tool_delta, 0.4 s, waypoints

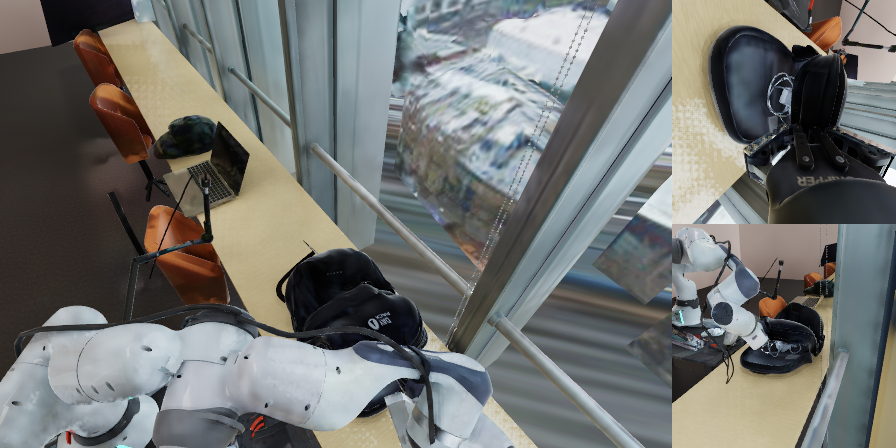R 137 874 368, -41 53 75, -31 -85 43, 10. Camera 1036, 0 72 69, 100 0 0

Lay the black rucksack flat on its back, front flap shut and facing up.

R501471515495499493490
